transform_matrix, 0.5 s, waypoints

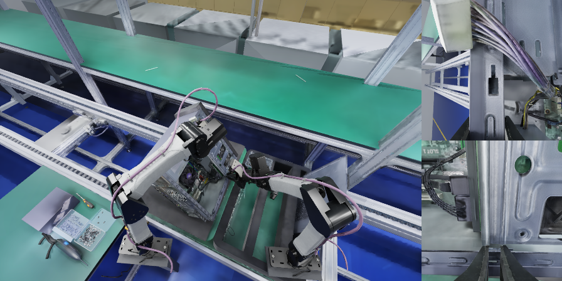R 317 -35 107, 25 79 -56, 95 -31 -1, 9. L 342 170 365, 71 50 -50, -19 -55 -81, 22. Camera -117 29 890, 64 4 -77, 7 -100 1
right matrix: 0.181 0.952 0.248 0.317 0.535 -0.307 0.787 -0.035 0.825 -0.009 -0.565 0.107; gripper: 0.009
left matrix: 0.679 -0.189 0.709 0.342 -0.672 -0.550 0.496 0.170 0.296 -0.813 -0.501 0.365; gripper: 0.022

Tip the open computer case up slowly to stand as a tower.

right matrix: 0.155 0.951 0.267 0.309 0.429 -0.308 0.849 -0.072 0.890 -0.016 -0.456 0.094
left matrix: 0.504 -0.139 0.852 0.314 -0.805 -0.433 0.406 0.081 0.313 -0.891 -0.330 0.366; gripper: 0.018
